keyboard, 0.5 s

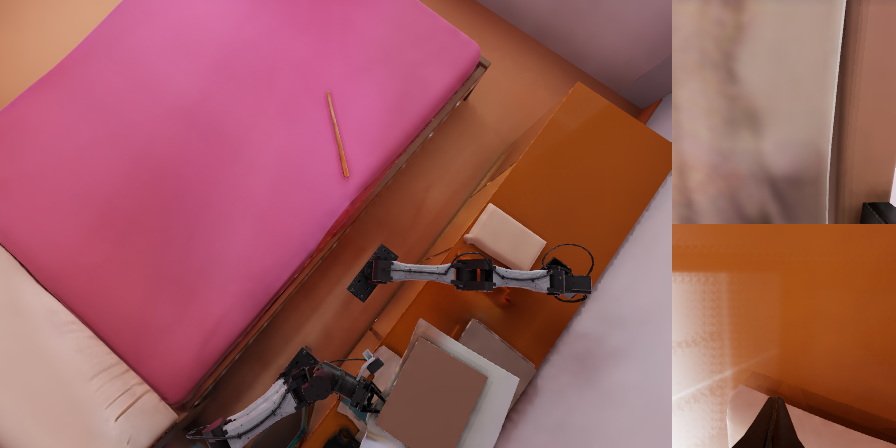R 761 1330 97, 47 81 36, -49 57 -66, 0. L 129 1014 -276, 90 -12 -43, -9 -99 9, 52. Camera 1728, 0 98 19, 100 0 0

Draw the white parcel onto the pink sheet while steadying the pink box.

R> f1 w1 L> a2 f8 w68 q11 j1 x38
